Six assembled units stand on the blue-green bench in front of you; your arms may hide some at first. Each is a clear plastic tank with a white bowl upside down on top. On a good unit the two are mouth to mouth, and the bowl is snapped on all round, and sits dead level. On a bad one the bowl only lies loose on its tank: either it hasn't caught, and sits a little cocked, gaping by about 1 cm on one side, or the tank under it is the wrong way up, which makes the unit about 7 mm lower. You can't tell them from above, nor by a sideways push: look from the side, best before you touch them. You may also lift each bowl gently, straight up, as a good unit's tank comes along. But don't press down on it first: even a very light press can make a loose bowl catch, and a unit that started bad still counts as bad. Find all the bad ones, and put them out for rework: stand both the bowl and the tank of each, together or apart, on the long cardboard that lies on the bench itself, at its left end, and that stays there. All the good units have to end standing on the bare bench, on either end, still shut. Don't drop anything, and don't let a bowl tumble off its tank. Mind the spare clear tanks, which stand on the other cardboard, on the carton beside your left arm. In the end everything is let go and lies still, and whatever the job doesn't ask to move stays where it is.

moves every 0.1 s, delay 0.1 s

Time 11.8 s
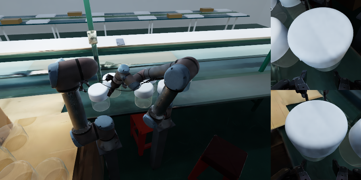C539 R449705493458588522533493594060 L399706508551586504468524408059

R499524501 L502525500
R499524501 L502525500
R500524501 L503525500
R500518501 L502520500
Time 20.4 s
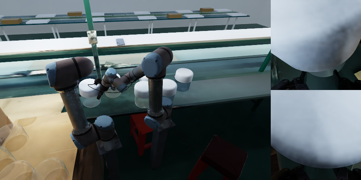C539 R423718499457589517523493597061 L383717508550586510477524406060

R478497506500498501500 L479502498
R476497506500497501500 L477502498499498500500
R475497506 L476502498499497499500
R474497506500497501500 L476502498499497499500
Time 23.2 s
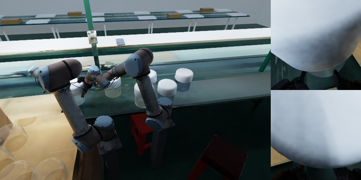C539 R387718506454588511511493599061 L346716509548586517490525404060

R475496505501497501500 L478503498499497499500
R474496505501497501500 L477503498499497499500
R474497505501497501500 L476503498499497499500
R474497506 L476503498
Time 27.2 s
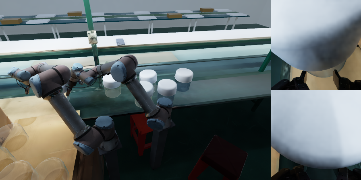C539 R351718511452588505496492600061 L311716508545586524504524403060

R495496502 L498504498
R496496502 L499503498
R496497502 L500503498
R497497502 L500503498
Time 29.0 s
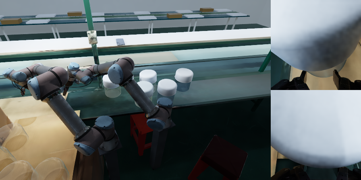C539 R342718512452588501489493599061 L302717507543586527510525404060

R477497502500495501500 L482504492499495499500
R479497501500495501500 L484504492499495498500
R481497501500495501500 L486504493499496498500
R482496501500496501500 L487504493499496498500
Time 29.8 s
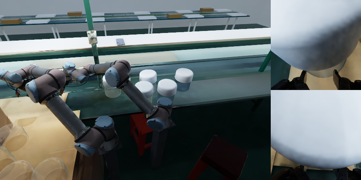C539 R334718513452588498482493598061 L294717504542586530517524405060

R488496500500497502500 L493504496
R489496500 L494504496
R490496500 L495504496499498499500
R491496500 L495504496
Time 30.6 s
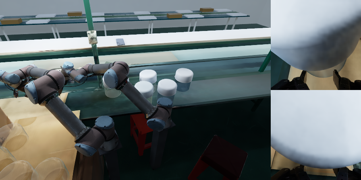C539 R330718513451587496479492597061 L290717503540586531520524405060

R493497500 L498504497
R494497500500499501500 L498504497
R494497500 L498504497
R494496500 L498504497499499499500
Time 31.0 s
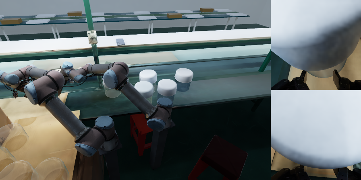C539 R329719513452587496478492597061 L289717503540586532521525406060

R493496500500498501500 L498504497
R493496500 L498504497
R493496500 L498504497
R493496500 L498504497499499499500
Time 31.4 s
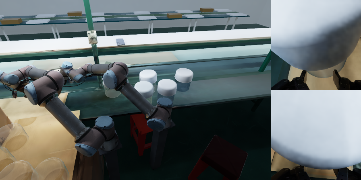C539 R328719513452588496477492597061 L288717502540586532522525406060

R495496500 L499504498
R496496500 L500504498
R496496500 L501504498
R497496500 L501504498
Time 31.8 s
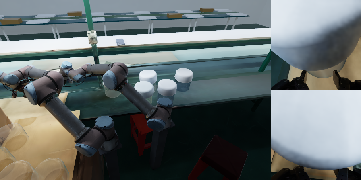C539 R327719513452588495477492597061 L288717502540586532523525406060

R497496500 L501504498
R497496500 L501504499
R497496499 L501504499
R498495499 L502504499
R498496499 L502504498
R498496499 L502504498
R492497500500498502500 L497505497500498499500
R486498500500496502500 L491506495500497499500
R480499500500495502500 L486507493500495499500
R478499500500494501500 L484508492500495498500
R477499500500494501500 L483507492499495498500
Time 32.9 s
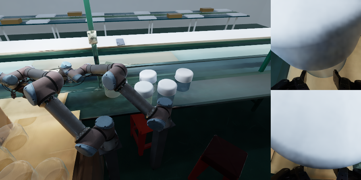C539 R325719513452587494475492596061 L286717501539586533525525406060

R478499499500495501500 L484507493499495498500
R479499499500495501500 L486507493499495498500
R481499499500495501500 L487507493499496499500
R483499499500496501500 L489506494500496499500
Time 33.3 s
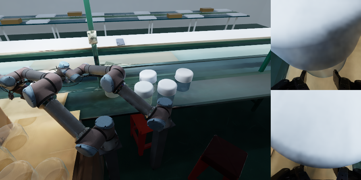C539 R320720514452587492471492595061 L281718500538586534529524407060

R484499499500496502500 L490506494500497499500
R485498499500497502500 L491506495500497499500
R488498499500497502500 L493505496
R490499498 L495507497
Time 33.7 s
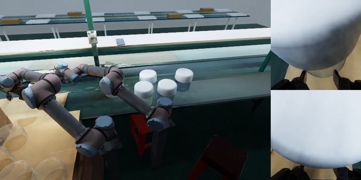C539 R316721514452587491468492594061 L278719498536586536532525408060

R492500498 L496508498
R493501498 L497509498499499498500
R493502498 L498510498
R494502498500498501500 L499510498500499498500
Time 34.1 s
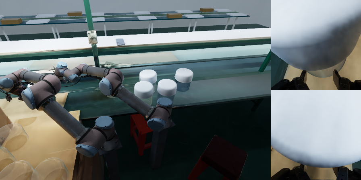C539 R315721514452587490467492594061 L277719498536586536533525409060

R495502499 L499509498
R495502499 L499509498
R495501499 L499508499500499499500
R495501499 L499508499
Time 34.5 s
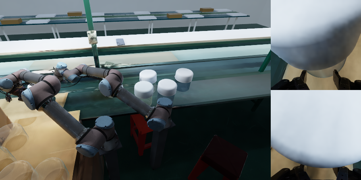C539 R314723514452587490466492594061 L276721498536586536533524409060

R496500499 L500508499
R496501498 L500508498
R496501498 L500508498
R496501498 L500508498
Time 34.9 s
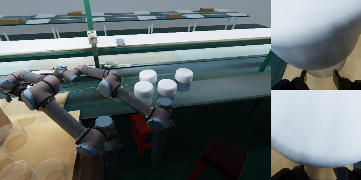C539 R313723514452587489465492593061 L276722498536586537534525409060

R496501498 L500508498
R496500499 L500508498499499499500
R496500499500499501500 L500508499
R496500499 L500508499
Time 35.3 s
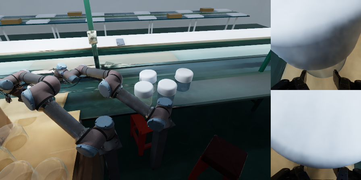C539 R313724514452587489465492593061 L275722497536586537534525409060

R496500499 L500508498
R497499498 L500507498
R497498498 L501507498
R498497498 L501506498
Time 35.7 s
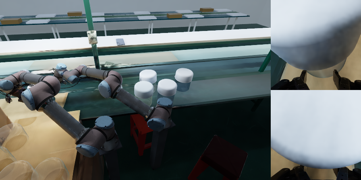C539 R312725514452587489465492593061 L275723497535586537535524409060

R498497498 L501505499
R498497498 L501505499
R498497498 L501505499
R498497499 L502505499
R498498499 L502505499
R498498499 L502505499
R499499499 L501506499
R499501499 L501507499
R503500501 L498505499
R506500503500500500500 L496503499500500500500
R509495504 L496502496499497500500
R510487506 L495501493499494500500
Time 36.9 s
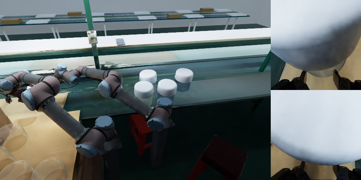C539 R313726513452587489465492593061 L274724497536586537535524409060

R510480507 L495500490499491500500
R509477506 L496499487499489499500
R509476506 L496497487499488500500
R508478505 L497497488499490500500
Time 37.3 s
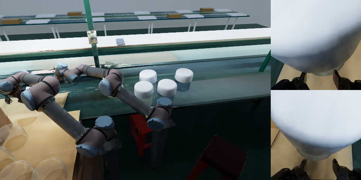C539 R315722515452587489465492593061 L274724496533586538540523412060

R511480503 L498498488499488500500
R514482502 L500498488499487499500
R517483502 L502499487498485499500
R519483501 L503499486498484499500
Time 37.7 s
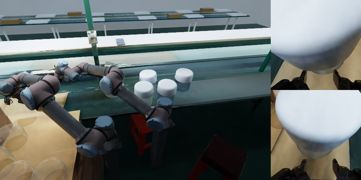C539 R317718515452587489465493593061 L273724494530587540549522416060

R516486501 L502500488499487499500
R517488501 L503500489499487499500
R518489500 L504500489499487500500
R521490500 L506500489499485499500
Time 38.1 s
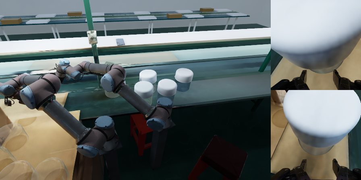C539 R321715515452587489465493593061 L274724491526587542559521422060

R523490500 L507500489499484499500
R519492500 L506500490499487499500
R520492500 L506500490499487499500
R520492500 L507500490499486499500
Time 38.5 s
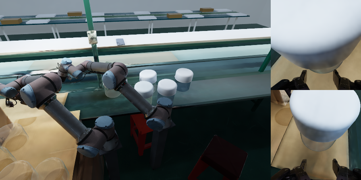C539 R326714515452587489465493593061 L276724489521587544568520429060

R522492499 L507500490499485499500
R523492499 L508500489498484499500
R519493499 L506500491499487500500
R519494500 L507501491499487500500
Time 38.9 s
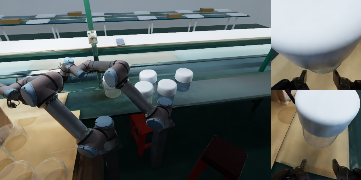C539 R331712515452587489465493593061 L278724487517587546576518437060

R520494500 L507503492499487500500
R522493500 L508504492499486500500
R523493499 L508504492499485499500
R520493499 L507504493499487499500
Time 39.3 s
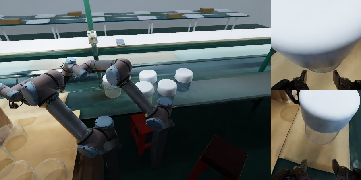C539 R336712514452587489465493593061 L280724485512588547582518446060

R520494499 L508504494499487499500
R521494499 L508504494500487500500
R522493499 L509505494500487500500
R524493499 L510505494500486500500
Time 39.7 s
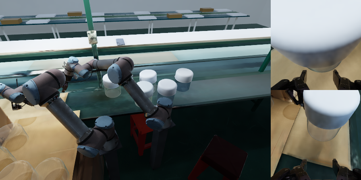C539 R341711514452587489465493593061 L282725484507588547588517455060

R522493500 L509504494500487500500
R522493500 L509504495500487500500
R522493499 L509504495500487500500
R523493499 L510505495500486500500
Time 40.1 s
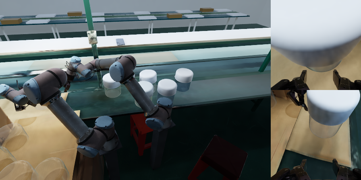C539 R346710514452587489465493593061 L284726483502588548592517465060

R524493499 L510505495500486500500
R520494499 L509504496500488500500
R521494499 L509504497500488500500
R521494499 L509504497500487500500
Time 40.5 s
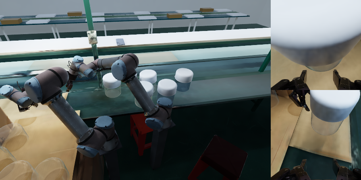C539 R351708513452587489465493593061 L287727482497588548596517476060

R523494499 L510505497499487500500
R524493499 L510505497499486500500
R521494499 L509504497499487500500
R521494499 L510504498500487501500
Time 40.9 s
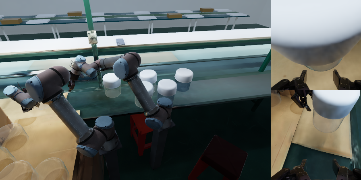C539 R357708513452587489465493593061 L289728481492588547598517486060

R522494499 L510504498501487501500
R523493499 L510505499501486501500
R524493499 L511505499501486500500
R523493499 L510505499501486500500
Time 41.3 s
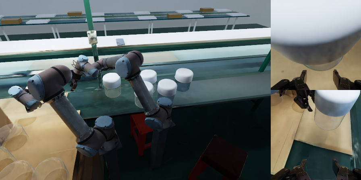C539 R362706512452587489465493593061 L292729481486588546598517497060

R523494499 L511505500501487500500
R524494499 L511505500501486500500
R524494499 L511505500502486500500
R525493499 L511505501502486500500
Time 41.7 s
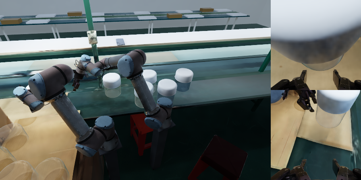C539 R367705512452587489465493593061 L295730481481587545598517508060

R524493499 L511505501502486501500
R524493499 L511505501502486501500
R524493499 L511505502501486501500
R525494499 L510505502501486501500
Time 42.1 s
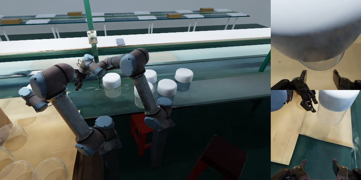C539 R373704511452587489465493593061 L298732481476586544596517520060

R525494499 L510505502501486501500
R524494499 L510505502502486501500
R524494499 L510504503502486501500
R524494499 L510504503502486501500
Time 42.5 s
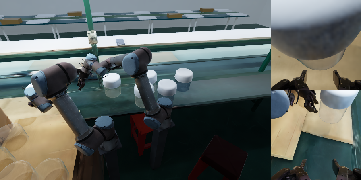C539 R379703511452587489465493593061 L300733482470586542593517531060

R524494499 L510504504502486501500
R524494499 L510505504501486500500
R524494498 L510505504501486500500
R524493498 L510504505501486501500
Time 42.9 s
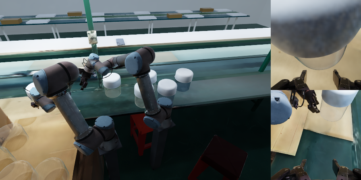C539 R384702511452587489465493593061 L303734483465585539589517542060

R525493498 L509503506501485501500
R525493498 L509501506502485501500
R525494499 L509501506502485501500
R522495499 L508500506502487501500
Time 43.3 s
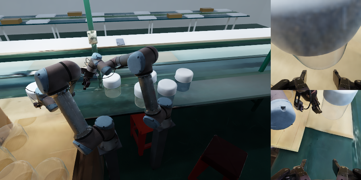C539 R390701510452587489465492593061 L306735485460584536583517553060

R522495499 L508500506501486501500
R522495499 L509500507500485501500
R519495499 L507500506500487501500
R514496499 L501497508500490500500
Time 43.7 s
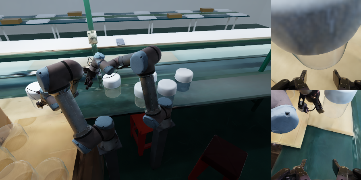C539 R395700510452587489465492593061 L308735486455584532576517562060

R509497499 L495494509500494500500
R505498499 L489492511500496500500
R503499500 L485489512
L483488513
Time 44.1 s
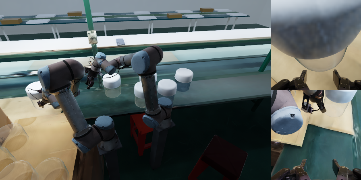C539 R398699509452587489465492593061 L308734488453584529572517567060

L485491511
L485492511
L484492511
L482492511
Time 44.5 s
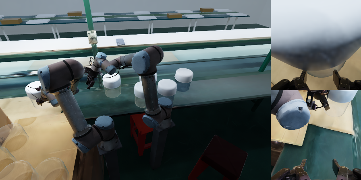C539 R398699509452587489465492593061 L304731491453584528571517568060

L481491511
L480491510
L479491510
L481492509
